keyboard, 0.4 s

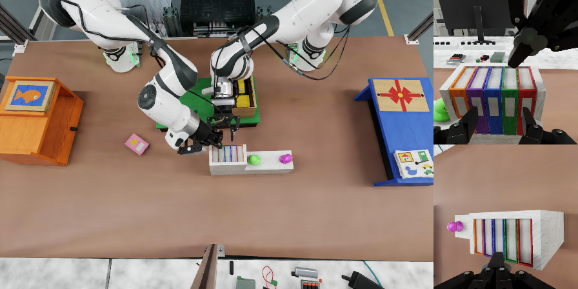R -1 791 263, 54 84 -12, -84 54 -2, 0. L 19 854 309, 3 38 -92, -100 1 -3, 59. Camera 1049, -1 95 32, 100 1 0

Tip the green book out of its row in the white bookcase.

R> f12 x1 L> r1 w1
